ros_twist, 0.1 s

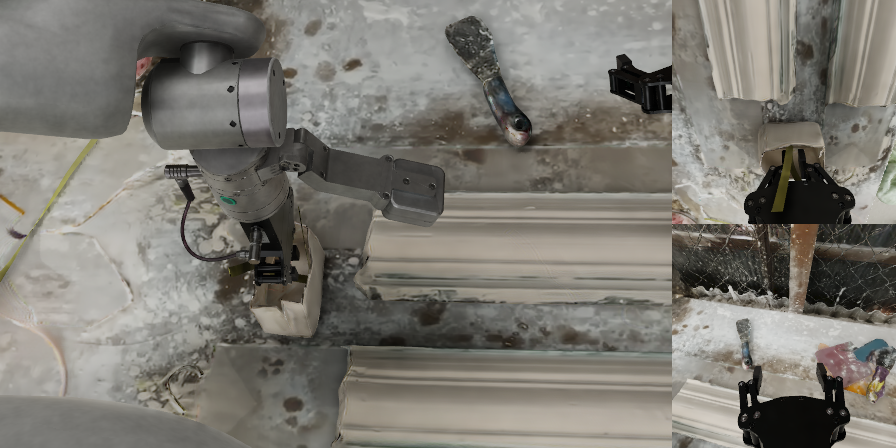R 462 -339 195, 79 18 -59, 23 -97 1, 71. L 344 -15 69, 0 0 -100, -100 -2 0, 13. Camera 3 -197 850, 43 16 -89, 7 -99 -14

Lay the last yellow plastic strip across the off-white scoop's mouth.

right_twist: {linear: {x: 0.000, y: 0.000, z: 0.000}, angular: {x: 0.00, y: 0.00, z: 0.00}}
right_gripper: {position: 0.071}
left_twist: {linear: {x: -0.008, y: -0.005, z: 0.189}, angular: {x: -0.03, y: 0.04, z: 0.04}}
left_gripper: {position: 0.012}
